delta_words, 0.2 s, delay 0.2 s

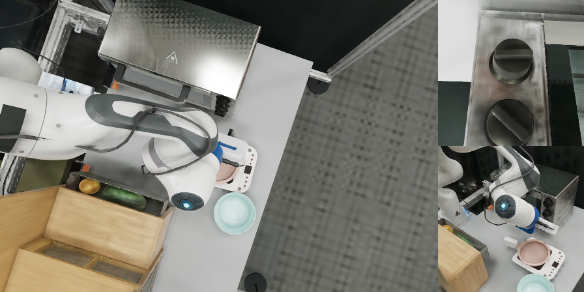R -10 813 83, 20 75 63, -95 -2 32, 79. Camera 941, 0 100 4, 100 0 0

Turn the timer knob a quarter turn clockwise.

R left 3 up 1 near 3 tipnear 1 tipleft 1 open 1
